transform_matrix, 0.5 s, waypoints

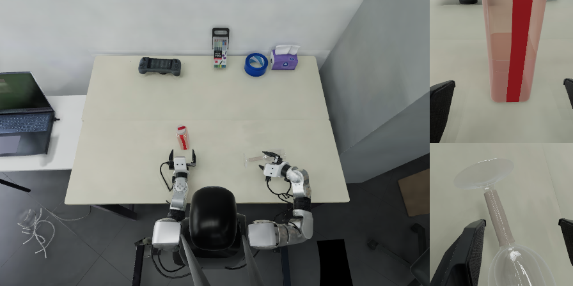R 309 -205 82, 58 64 -50, 75 -18 64, 55. L 352 135 50, 99 2 -15, 2 -100 0, 82. Camera -48 10 1067, 40 -1 -92, 1 -100 2
right matrix: -0.319 0.750 0.580 0.309 0.747 -0.177 0.641 -0.205 0.583 0.638 -0.504 0.082; gripper: 0.055
left matrix: 0.155 0.020 0.988 0.352 0.007 -1.000 0.019 0.135 0.988 0.003 -0.155 0.050; gripper: 0.082

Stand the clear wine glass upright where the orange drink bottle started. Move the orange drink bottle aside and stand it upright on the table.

right matrix: -0.548 0.748 0.375 0.310 0.746 0.235 0.622 -0.224 0.377 0.621 -0.687 0.065; gripper: 0.038
left matrix: 0.153 0.020 0.988 0.352 0.003 -1.000 0.019 0.135 0.988 0.000 -0.153 0.050
